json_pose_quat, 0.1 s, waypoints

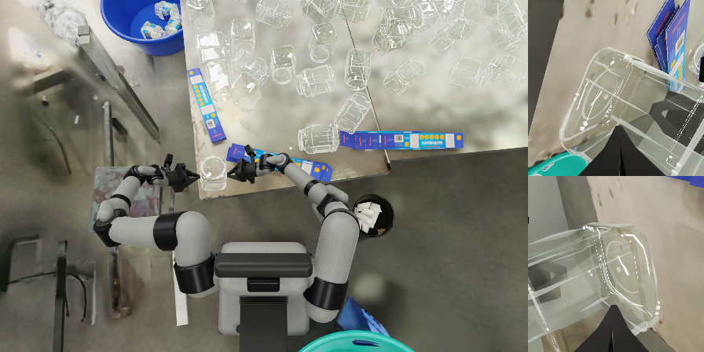R 381 141 54, -2 88 -47, -15 -47 -87, 0. L 369 261 69, 27 -74 -61, 44 -47 76, 0. Camera -33 -3 1320, 31 0 -95, 0 -100 0
{"right": {"position": [0.381, 0.141, 0.054], "rotation": [0.513, -0.855, 0.061, 0.048], "gripper": 0.000}, "left": {"position": [0.369, 0.261, 0.069], "rotation": [0.438, 0.858, 0.268, 0.021], "gripper": 0.000}}

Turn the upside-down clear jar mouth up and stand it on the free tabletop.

{"right": {"position": [0.380, 0.151, 0.056], "rotation": [0.527, -0.846, 0.056, 0.050]}, "left": {"position": [0.367, 0.247, 0.063], "rotation": [0.455, 0.850, 0.265, 0.009]}}
